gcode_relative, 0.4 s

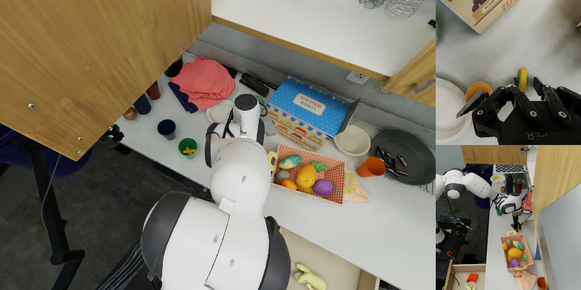R 659 185 206, 14 -11 -98, -58 -81 0, 38. Camera 279 62 1053, 31 24 -92, 61 -79 0

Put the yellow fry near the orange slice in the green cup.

G91 G1 X0.0 Y0.4 Z0.3 A0.0 B0.0 C0.0 S37.5
